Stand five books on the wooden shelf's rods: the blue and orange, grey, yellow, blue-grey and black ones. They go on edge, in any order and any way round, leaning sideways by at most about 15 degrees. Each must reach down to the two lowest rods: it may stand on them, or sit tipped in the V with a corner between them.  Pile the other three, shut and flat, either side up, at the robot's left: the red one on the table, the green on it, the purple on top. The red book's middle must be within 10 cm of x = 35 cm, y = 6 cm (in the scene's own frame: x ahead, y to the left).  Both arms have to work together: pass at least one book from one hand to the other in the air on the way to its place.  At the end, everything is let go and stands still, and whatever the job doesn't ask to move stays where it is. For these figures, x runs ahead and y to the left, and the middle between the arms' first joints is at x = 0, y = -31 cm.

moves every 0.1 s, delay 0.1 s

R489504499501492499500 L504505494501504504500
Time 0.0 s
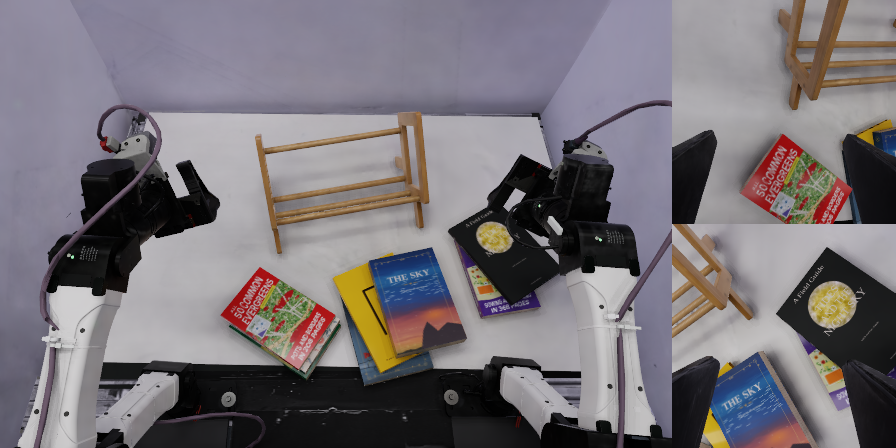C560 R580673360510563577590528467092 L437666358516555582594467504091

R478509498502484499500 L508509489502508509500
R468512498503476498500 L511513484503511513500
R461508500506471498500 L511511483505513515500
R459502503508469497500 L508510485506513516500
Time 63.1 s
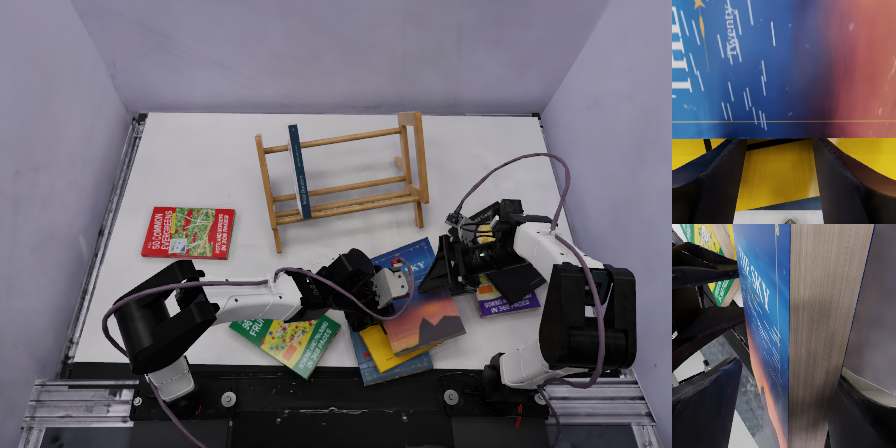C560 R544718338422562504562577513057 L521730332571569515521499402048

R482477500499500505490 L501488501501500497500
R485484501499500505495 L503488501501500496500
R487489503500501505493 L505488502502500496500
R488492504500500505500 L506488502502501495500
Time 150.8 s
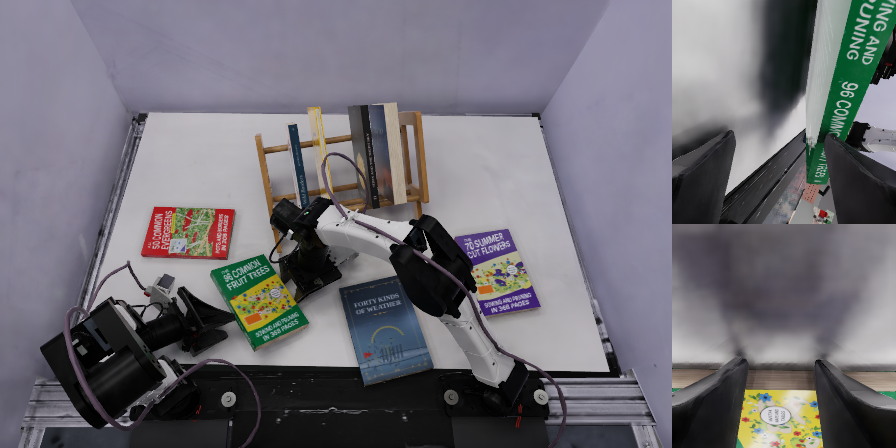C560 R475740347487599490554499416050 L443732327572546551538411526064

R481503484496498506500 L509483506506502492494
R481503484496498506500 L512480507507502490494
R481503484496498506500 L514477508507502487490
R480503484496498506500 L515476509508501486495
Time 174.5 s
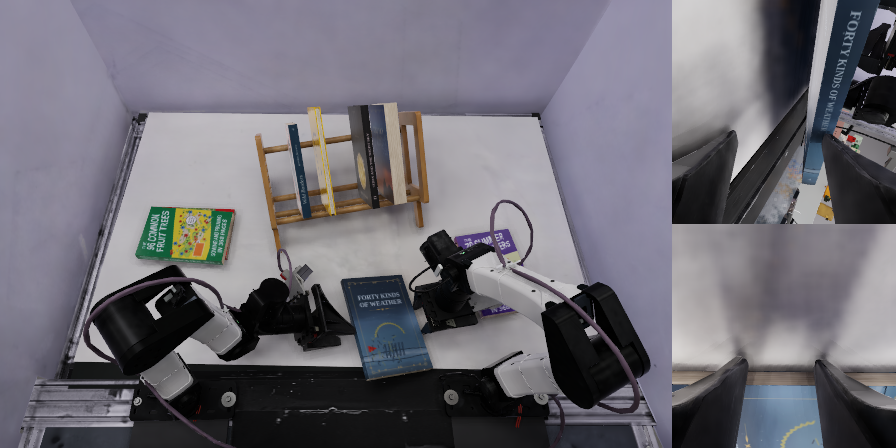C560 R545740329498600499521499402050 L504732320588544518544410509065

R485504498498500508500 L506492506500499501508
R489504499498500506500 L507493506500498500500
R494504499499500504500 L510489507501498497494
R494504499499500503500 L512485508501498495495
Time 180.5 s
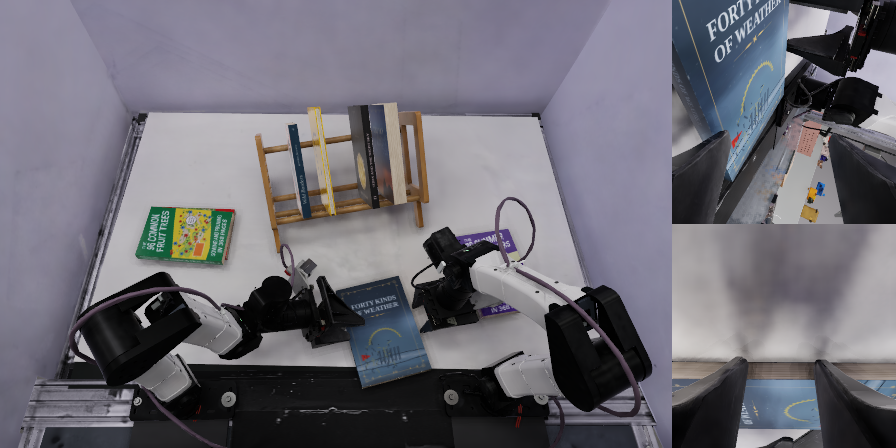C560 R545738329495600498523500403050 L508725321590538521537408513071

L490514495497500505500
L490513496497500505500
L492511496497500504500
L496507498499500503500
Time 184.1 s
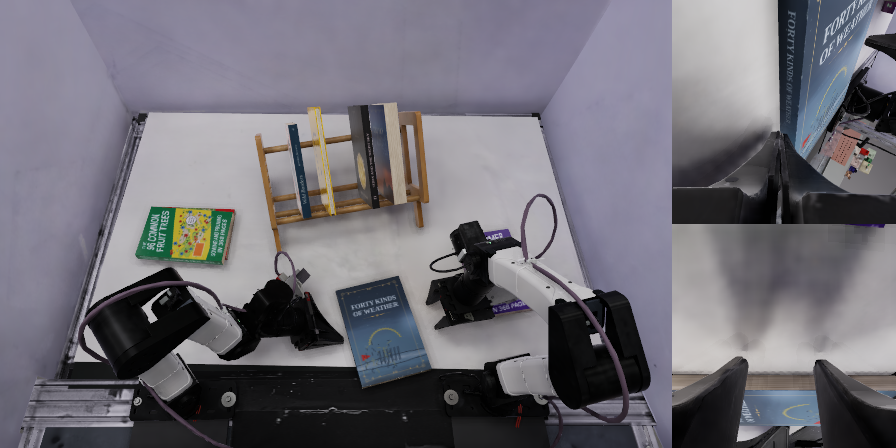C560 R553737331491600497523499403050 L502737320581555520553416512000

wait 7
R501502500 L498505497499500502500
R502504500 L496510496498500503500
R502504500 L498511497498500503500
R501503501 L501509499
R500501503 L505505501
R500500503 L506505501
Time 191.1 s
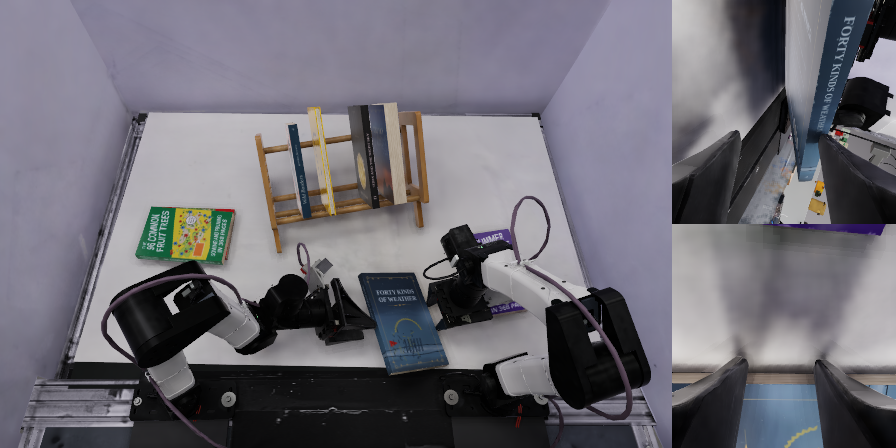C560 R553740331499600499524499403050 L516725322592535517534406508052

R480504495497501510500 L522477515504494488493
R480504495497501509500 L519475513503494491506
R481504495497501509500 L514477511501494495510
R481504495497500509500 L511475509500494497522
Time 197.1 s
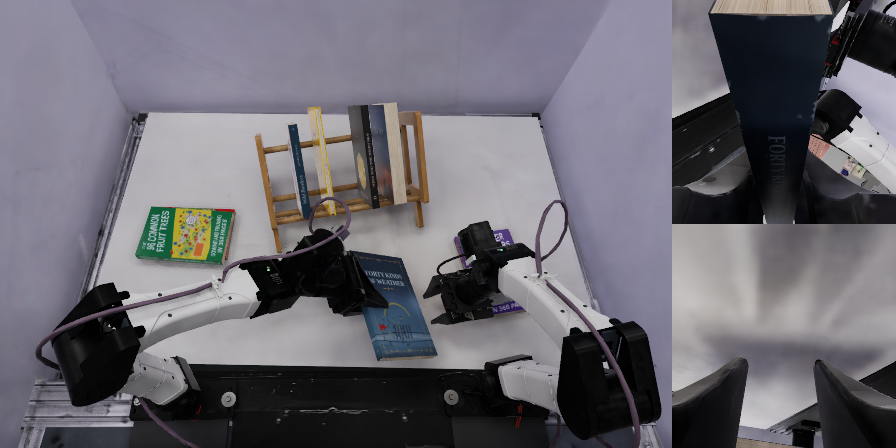C560 R550730332478597511523516404050 L519701326579558518556419515015

R494473501518488518500 L483482495502506486490
R490472505520488519500 L485481495503507485490
R488469509523488520500 L486478496505507483490
R486467511525488520500 L487477496506508482490
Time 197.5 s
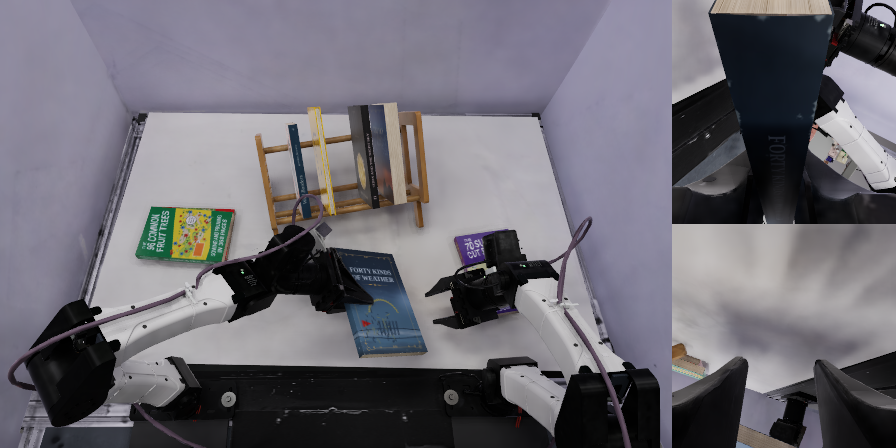C560 R549725331461590521525532409050 L512698326585550516548414516015

R484464512526488520500 L486479496506508483490
R483462512527487520500 L486480497506508483490
R483460511528488520500 L486480496506508484490
R483458510529488519500 L486481496506508484490
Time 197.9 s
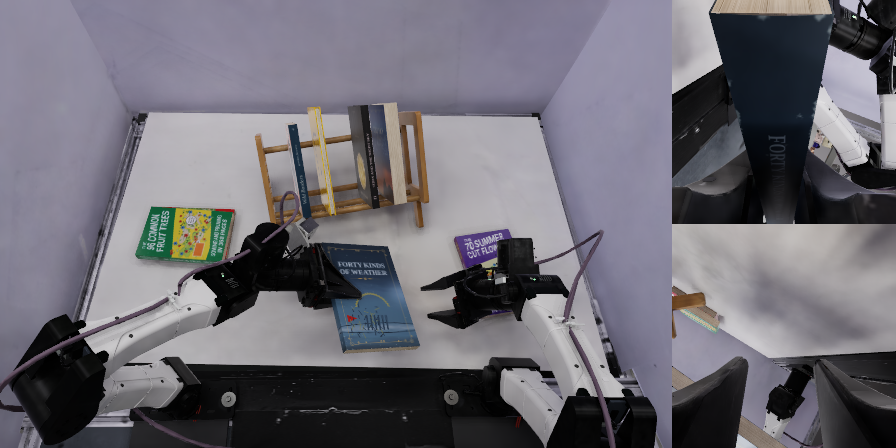C560 R545719333443576532524553419050 L507694327591538514536408513015

R483455509529488519500 L485481495506508484490
R483452508530488519505 L485481495506507484490
R484450508530488519505 L484482495506507485490
R485448505530488518505 L484481494506507485490
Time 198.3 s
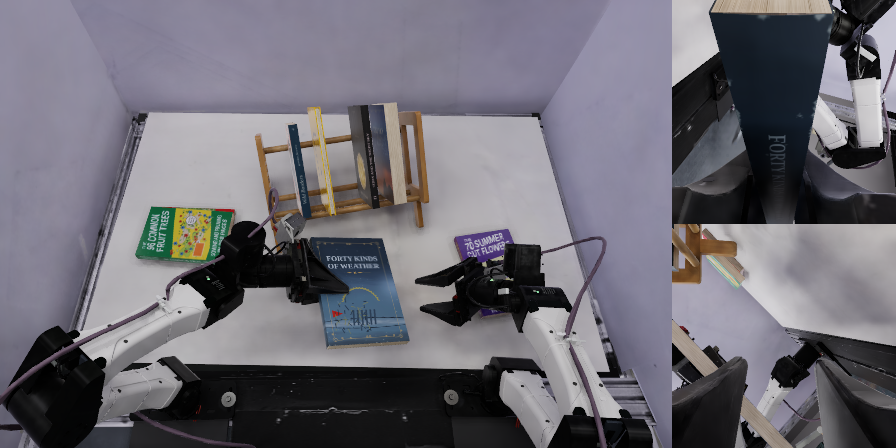C560 R540711334428557540520572434054 L502690329596526513525404509015

R485445503530488518500 L484480494506507486490
R485442501530487517500 L484480494505507487490
R485441498530487517500 L484480493505508487490
R485439495530486516500 L485481493504508488490
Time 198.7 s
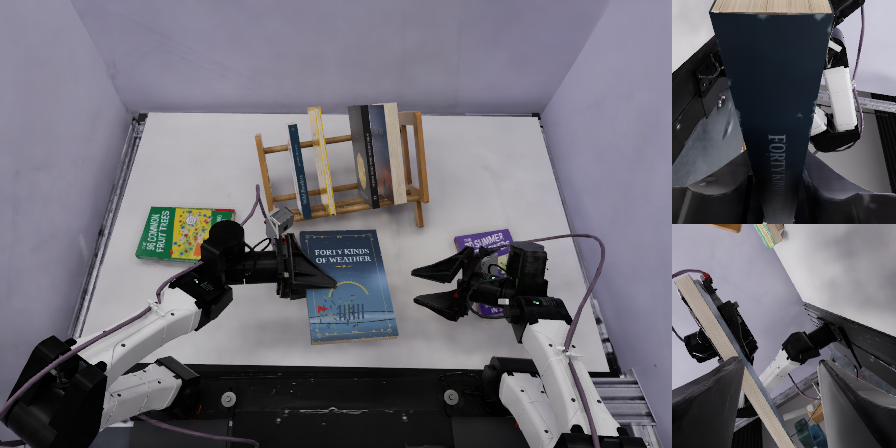C560 R536700335417536544513587453056 L497685330599514510513401505015

R485441492529485515500 L487483492504507490490
R489451493524488511500 L491487492503506493490
R490456493522488509500 L494490492502505494490
R491461493521489508500 L495492493502504495490
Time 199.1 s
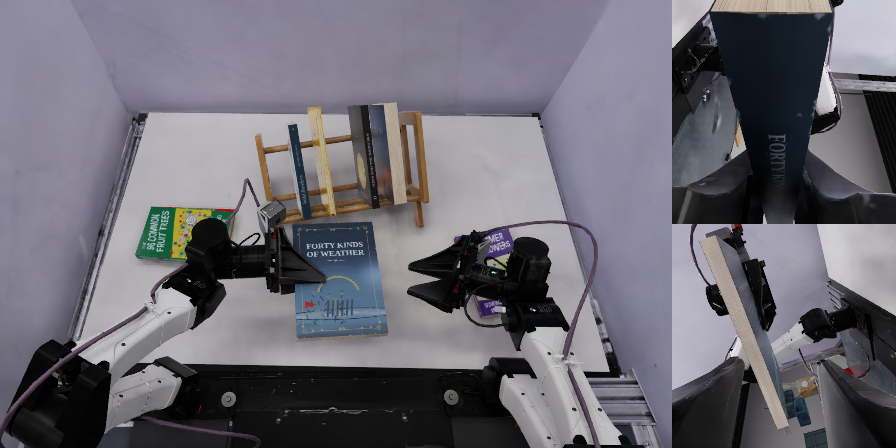C560 R531689333410518539506595471056 L494680329600505505505400501015

R490464492520490507500 L496494495501503496490
R492468493518492506500 L497497497500502497490
R493472495517493504500 L500499498500502498490
R493476497516493503500 L502501499
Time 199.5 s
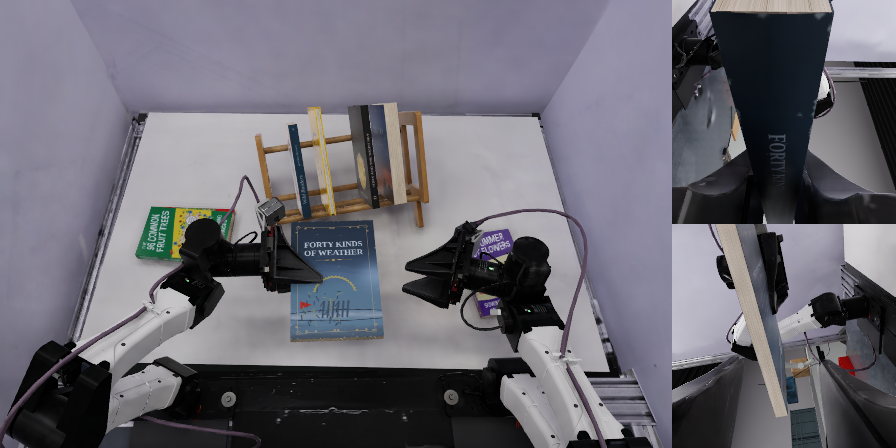C560 R528683331405508532502598483056 L493677328600501502501400499015

R493479498515493502500 L503503500
R493481498514493502500 L504504501498501500490
R493480498515494502500 L505504502
R493478498516494503500 L506503502499501500490
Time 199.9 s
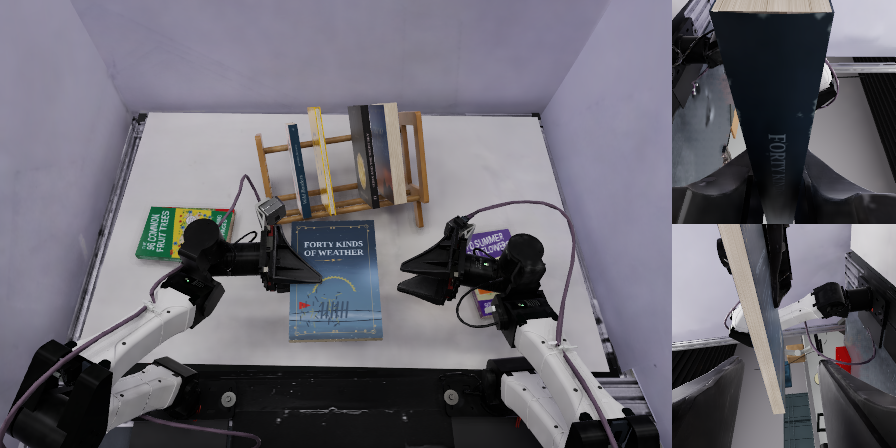C560 R526682331403505525502599486056 L493677328600500501500400499015

R495479498515496502500 L506502502
R498480500513498502500 L505500501
R501482500511500502500 L504500501
R501482501510501501500 L504500502
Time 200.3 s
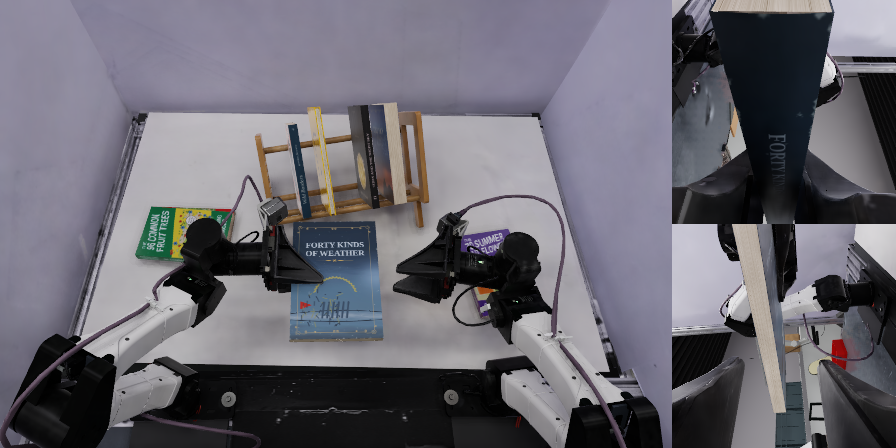C560 R524681330402503521501600491056 L493677328600501500501400499015

R501484501509501501500 L504500502
R501485502509501501500 L504500502
R501486502508501501500 L503500502
R501487502507501501500 L502499502
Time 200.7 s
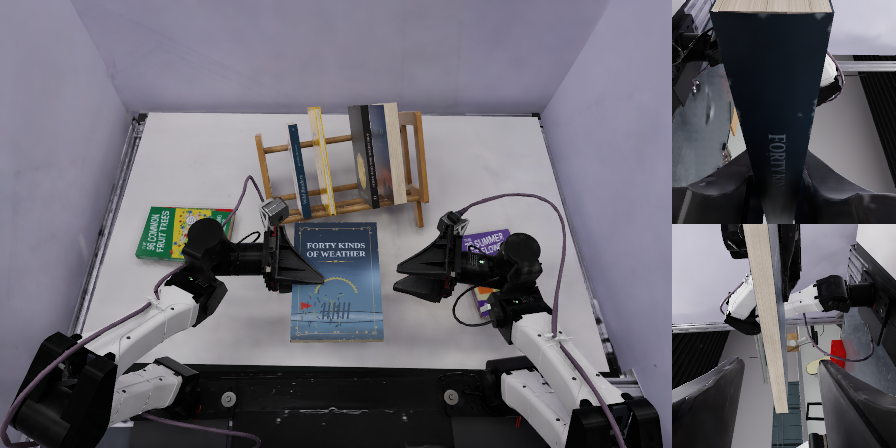C560 R524680330402502521501600494056 L494678327600501499501400500015

R501489502506501500500 L501498502
R501494501503501500500 L501498502
L501499502
R500503501 L501499502
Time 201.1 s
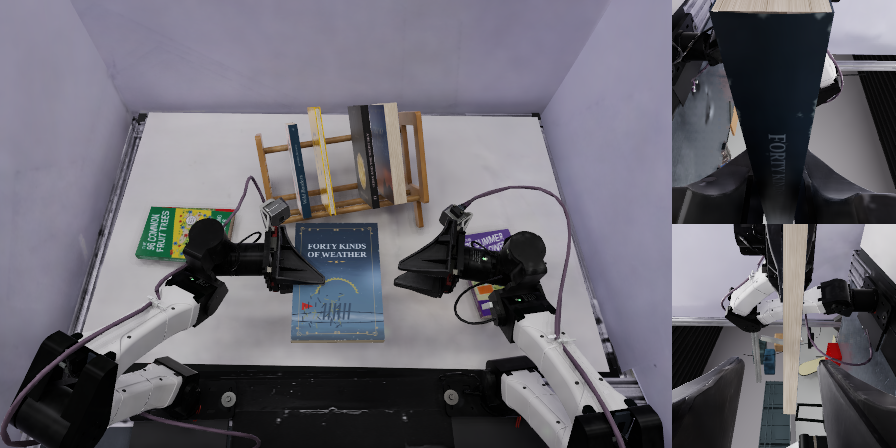C560 R524676330402500521500600500056 L494678327600501500501400499015

R500504501 L500499502
R500504501
R500504501
R500504501
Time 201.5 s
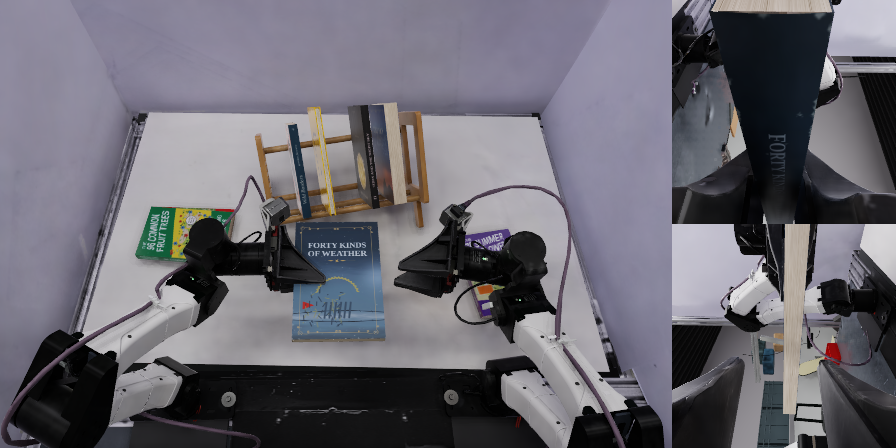C560 R524676330402500521500600500056 L494678328600500500500400499015

R500503501
R500503500
R500502500
hold
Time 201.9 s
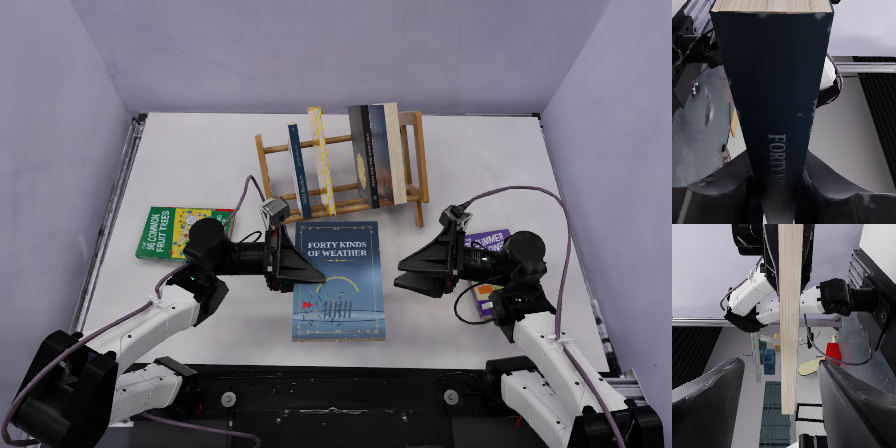C560 R524677330402500521500600499056 L494678328600500500500400499015

hold
R488502500
R475502499500500501500
R464502500
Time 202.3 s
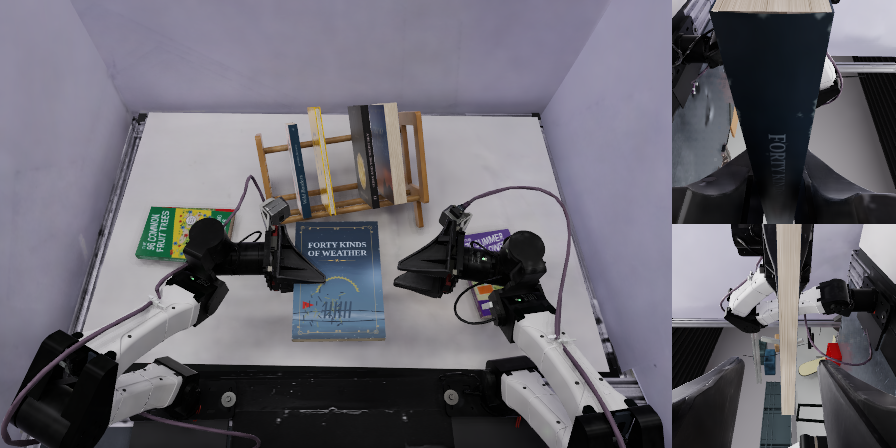C560 R522677329402501519500600498056 L494678328600500500500400499015

R460501502502502502500
R461498507504505503500
R462493509506506504500
R474489509507506505500
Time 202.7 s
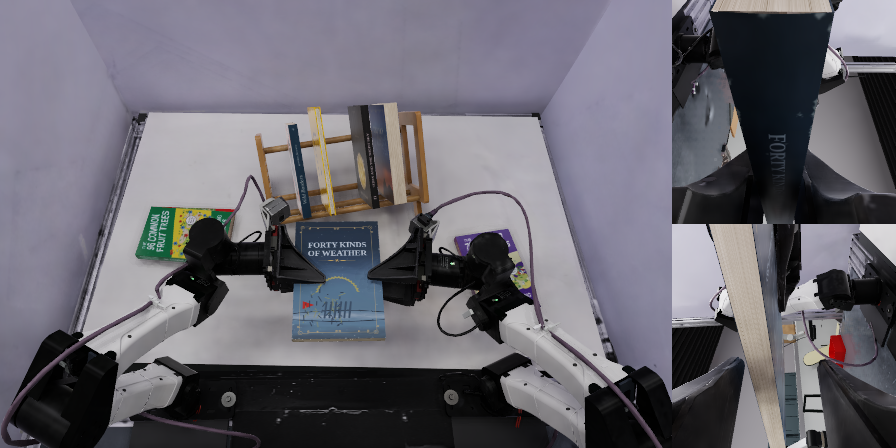C560 R509682327401504515503600493056 L494678328600500500500400499015

R486484510508506505500
R496481510509506505500
R498481507508504505500
R498482504507502505460
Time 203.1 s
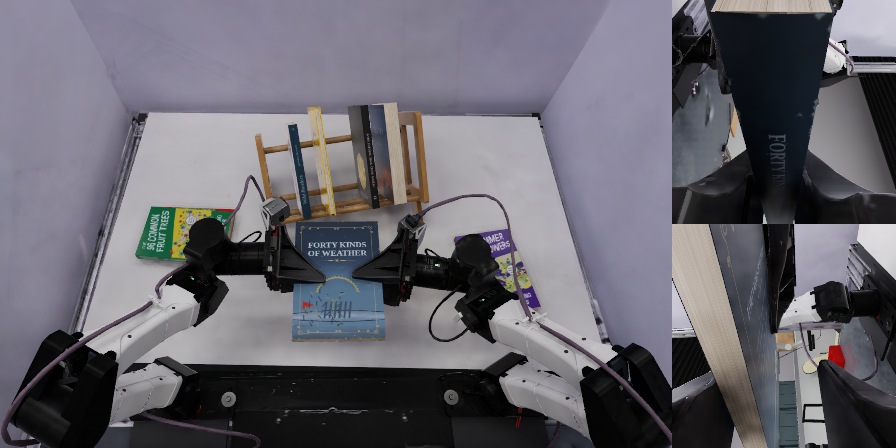C560 R506683329402504519502600494056 L494678328600500500500400499015

R498482503507501505460
R499485501506501504460
R500498499501500501482 L500498499
R500500499500500500486
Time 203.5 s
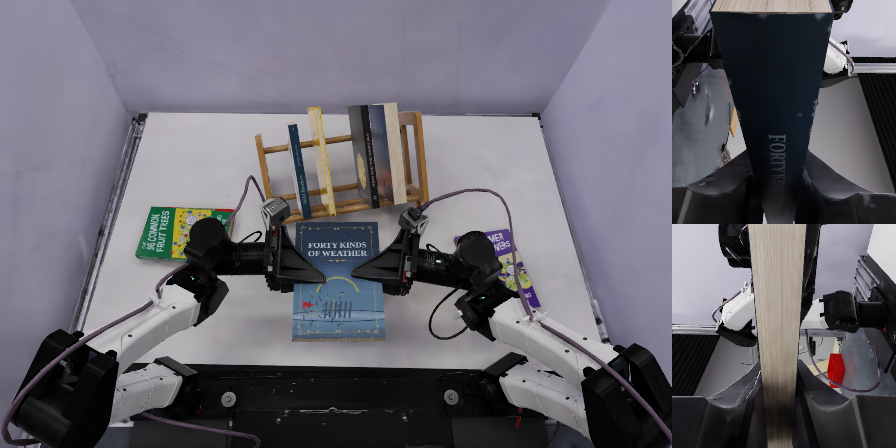C560 R505678330402499520499600500015 L494678328600501500501400500015

R500500499500500500486
R500500499500500500486
L500499500500500499535
L500499499500500499535
L500499499500500499532
L500505499
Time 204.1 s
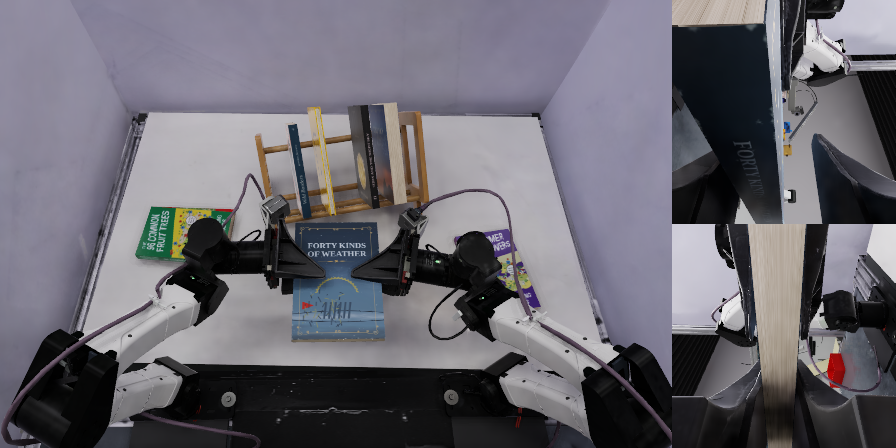C560 R505678330402499520499600500015 L494675328600498500498400497048

L500508500496500502500
L500509501496500503500
L500509500496500503500
R508499500 L485509500496500503500
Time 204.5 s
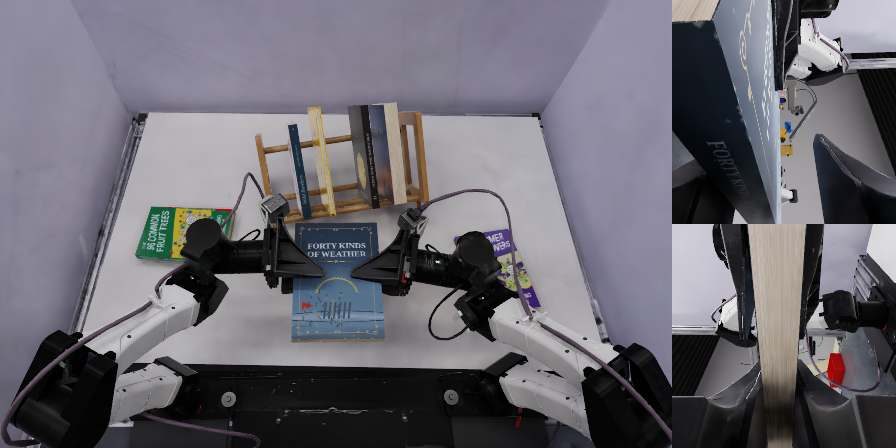C560 R505679330402499520499600500015 L494675328600498500498400497048

R515499500 L470508500497500502500
R516499499 L468506499
R522499499502501499490 L467507495
R525500498504501497490 L472510490496504502500
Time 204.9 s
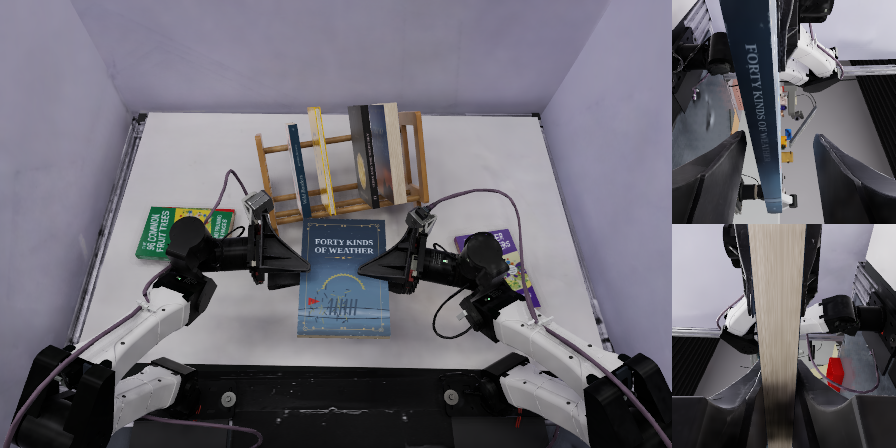C560 R509677331403498523498600502015 L486674330600498504498400496048

R529500502509504492490 L480511490495504502500
R530500506513506488490 L487510492495503502500
R522499511514507483490 L495510491495504501500
R515495515514508481490 L498511493495503501500
